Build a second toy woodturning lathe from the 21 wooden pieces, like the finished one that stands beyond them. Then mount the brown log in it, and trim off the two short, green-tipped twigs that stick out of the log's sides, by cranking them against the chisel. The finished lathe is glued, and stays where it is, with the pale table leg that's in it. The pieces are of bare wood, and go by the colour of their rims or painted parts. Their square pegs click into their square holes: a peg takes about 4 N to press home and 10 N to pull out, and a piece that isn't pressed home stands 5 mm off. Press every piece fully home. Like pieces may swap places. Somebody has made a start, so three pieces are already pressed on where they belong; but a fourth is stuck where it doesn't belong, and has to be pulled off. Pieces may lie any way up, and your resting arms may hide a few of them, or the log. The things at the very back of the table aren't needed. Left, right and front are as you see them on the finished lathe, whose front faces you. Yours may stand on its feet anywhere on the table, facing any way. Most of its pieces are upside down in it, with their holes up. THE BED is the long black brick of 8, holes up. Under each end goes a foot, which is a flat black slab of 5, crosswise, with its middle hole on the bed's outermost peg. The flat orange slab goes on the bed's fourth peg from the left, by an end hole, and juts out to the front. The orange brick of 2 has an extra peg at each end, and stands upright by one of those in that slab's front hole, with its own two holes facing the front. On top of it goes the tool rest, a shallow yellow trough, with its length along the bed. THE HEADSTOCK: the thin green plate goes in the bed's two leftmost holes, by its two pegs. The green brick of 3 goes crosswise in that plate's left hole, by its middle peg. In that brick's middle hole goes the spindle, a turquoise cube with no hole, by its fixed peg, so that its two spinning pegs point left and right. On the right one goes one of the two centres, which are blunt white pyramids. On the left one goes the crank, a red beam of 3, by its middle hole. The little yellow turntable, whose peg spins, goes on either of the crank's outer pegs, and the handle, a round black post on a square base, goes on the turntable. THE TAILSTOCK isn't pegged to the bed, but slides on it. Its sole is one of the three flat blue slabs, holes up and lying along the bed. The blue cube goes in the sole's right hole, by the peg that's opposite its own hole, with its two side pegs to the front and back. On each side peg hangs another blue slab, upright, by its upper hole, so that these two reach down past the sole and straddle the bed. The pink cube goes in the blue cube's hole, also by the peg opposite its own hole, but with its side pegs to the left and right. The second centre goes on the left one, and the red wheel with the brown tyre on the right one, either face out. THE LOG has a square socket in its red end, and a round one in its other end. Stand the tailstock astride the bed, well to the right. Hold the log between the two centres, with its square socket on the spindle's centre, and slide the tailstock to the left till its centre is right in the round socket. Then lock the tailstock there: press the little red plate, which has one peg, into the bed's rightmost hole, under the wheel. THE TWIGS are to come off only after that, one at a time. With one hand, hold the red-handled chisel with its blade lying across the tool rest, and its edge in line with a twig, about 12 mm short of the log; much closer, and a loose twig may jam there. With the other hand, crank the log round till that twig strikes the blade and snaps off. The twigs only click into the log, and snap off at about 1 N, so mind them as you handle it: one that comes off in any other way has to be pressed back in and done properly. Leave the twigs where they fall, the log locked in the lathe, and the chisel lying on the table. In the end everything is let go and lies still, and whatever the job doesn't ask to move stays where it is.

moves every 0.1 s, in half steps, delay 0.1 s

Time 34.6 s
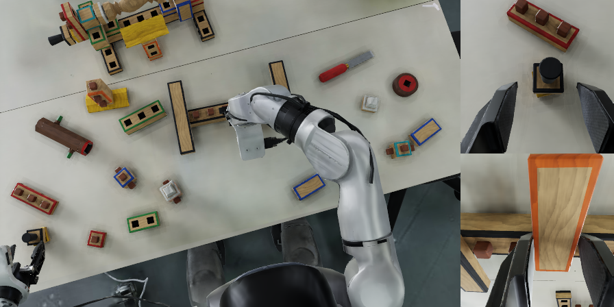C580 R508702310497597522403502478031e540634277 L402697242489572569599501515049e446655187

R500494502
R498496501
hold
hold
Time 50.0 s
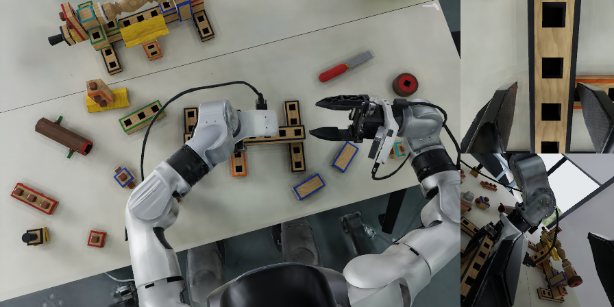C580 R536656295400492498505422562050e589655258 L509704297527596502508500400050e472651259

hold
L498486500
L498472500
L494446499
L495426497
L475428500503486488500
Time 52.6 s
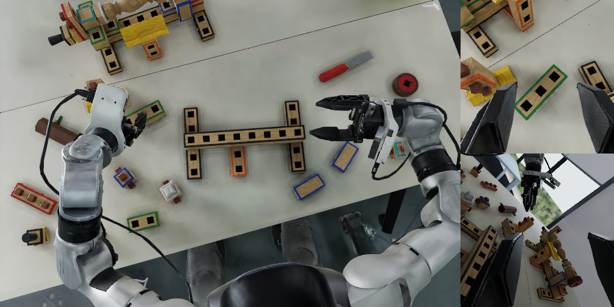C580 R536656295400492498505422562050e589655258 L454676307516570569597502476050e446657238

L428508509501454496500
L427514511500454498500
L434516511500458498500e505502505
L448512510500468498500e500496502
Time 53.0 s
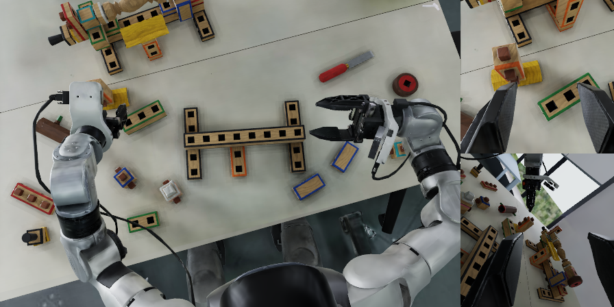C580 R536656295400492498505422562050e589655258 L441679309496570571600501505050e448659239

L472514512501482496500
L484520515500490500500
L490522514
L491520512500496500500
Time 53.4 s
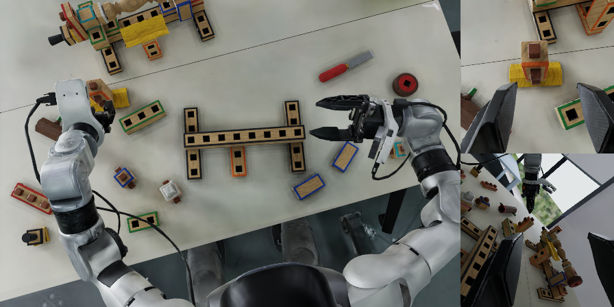C580 R536656295400492498505422562050e589655258 L437682311491571570599499514050e448659240

L491514510501496502500
L493512511502496500500
L494512509
L492516506500496502500
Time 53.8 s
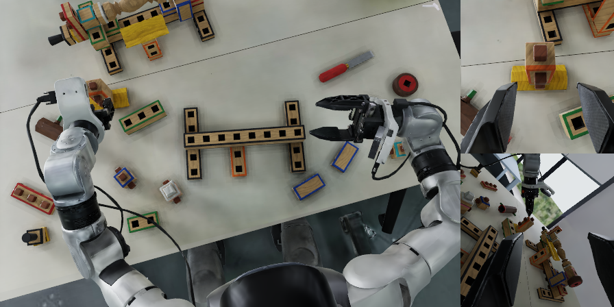C580 R536656295400492498505422562050e589655258 L435684312489570570599499516050e449660241

L496510507
L499508506
L500504502
hold
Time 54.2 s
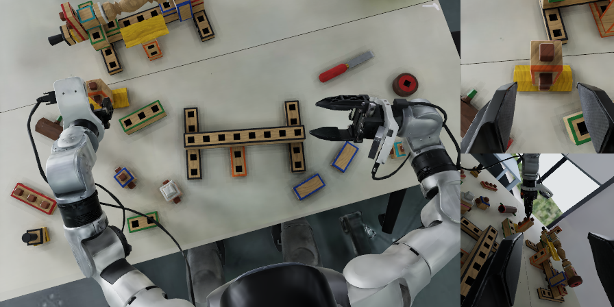C580 R536656295400492498505422562050e589655258 L434686313488571570598499519050e449660241

L503498503
L503500503
L503500503
L503498503
hold
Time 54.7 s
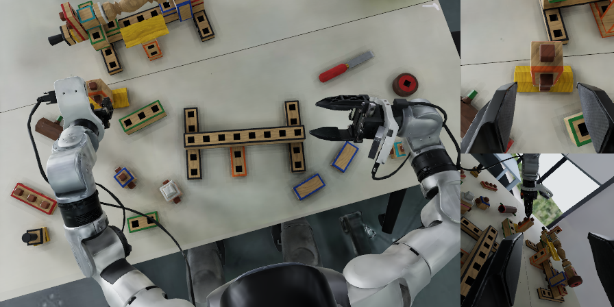C580 R536656295400492498505422562050e589655258 L434686313487570570598500518050e449660241

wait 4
L499508506
L497518512
L492524517
L490526516
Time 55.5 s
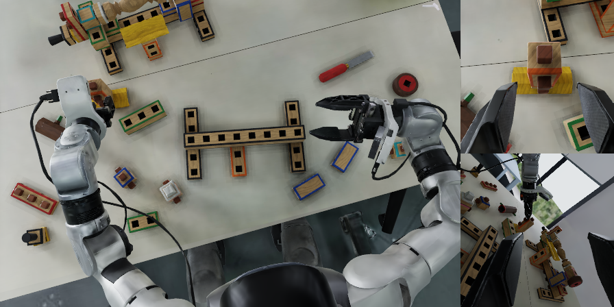C580 R536656295400492498505422562050e589655258 L434688315488570570598500518050e450660242

L490524516
L492522517
L493514511
L494512509
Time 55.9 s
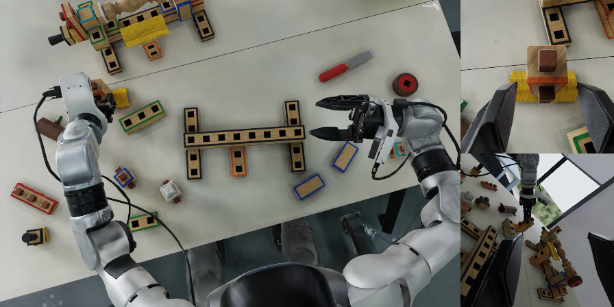C580 R536656295400492498505422562050e589655258 L433692317488570570598500518050e451660244

L496510509
L496510509
L494512509
L496512509
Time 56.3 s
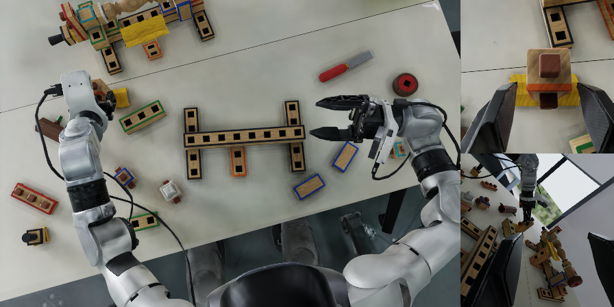C580 R536656295400492498505422562050e589655258 L433694319488570570598500518050e453659245

L496510509
L496508507
L497504503498498501460
L498504501498498501460
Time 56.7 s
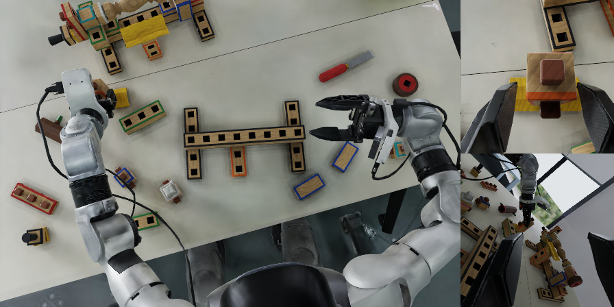C580 R536656295400492498505422562050e589655258 L432695320487570570598500518043e454658247

L498502500498500501464
L498502500500500500469
L498502500500500500469
L498502500500500500469
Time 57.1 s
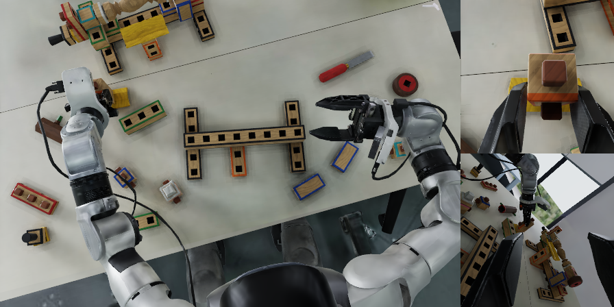C580 R536656295400492498505422562050e589655258 L432695321487571570598500518031e454658247

hold
hold
hold
hold
R489504504495500503514 L500492500
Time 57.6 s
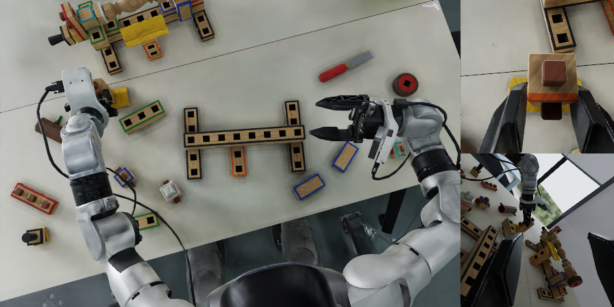C580 R536656295400492498505422562050e589655258 L432695321487570570598500518031e454658247

R476506505490502506514 L500484500
R461512507483502510507 L506456499501502494490
R451516509478500513500 L514428501504506491490
R459514507483500510500 L516432502506506491490
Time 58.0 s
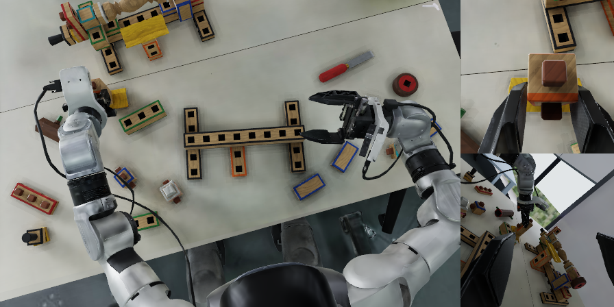C580 R530657297401485500511429569064e587657259 L432689320488571569598499518031e453656247

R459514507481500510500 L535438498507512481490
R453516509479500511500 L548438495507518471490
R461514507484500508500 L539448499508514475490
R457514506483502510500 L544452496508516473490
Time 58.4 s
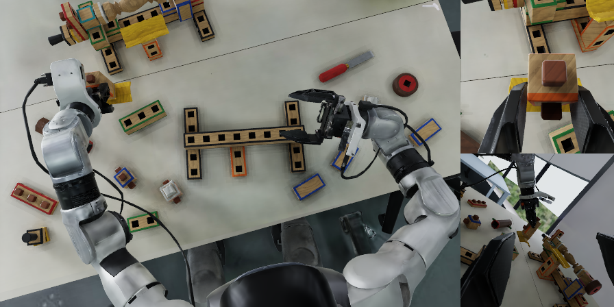C580 R524660298402479503516437576064e584661260 L437681320500570571599489511031e451652247

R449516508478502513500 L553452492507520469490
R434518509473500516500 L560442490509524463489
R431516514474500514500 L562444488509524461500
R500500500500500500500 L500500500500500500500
